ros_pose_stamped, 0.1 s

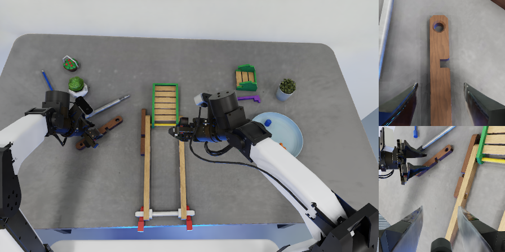R 338 -19 195, 28 72 -64, 32 -70 -64, 36. L 415 246 34, 33 -38 -87, -74 -67 1, 50. Camera 3 -1 842, 48 -7 -88, -1 -100 8
right_pose: {position: {x: 0.3380, y: -0.0185, z: 0.1954}, orientation: {x: -0.901, y: -0.095, z: -0.195, w: 0.377}}
right_gripper: {position: 0.0356}
left_pose: {position: {x: 0.4152, y: 0.2464, z: 0.0342}, orientation: {x: 0.883, y: -0.392, z: 0.235, w: 0.109}}
left_gripper: {position: 0.0499}

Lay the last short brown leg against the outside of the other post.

right_pose: {position: {x: 0.3382, y: -0.0187, z: 0.1954}, orientation: {x: -0.901, y: -0.096, z: -0.195, w: 0.377}}
right_gripper: {position: 0.0360}
left_pose: {position: {x: 0.4225, y: 0.2407, z: 0.0198}, orientation: {x: 0.885, y: -0.389, z: 0.234, w: 0.104}}
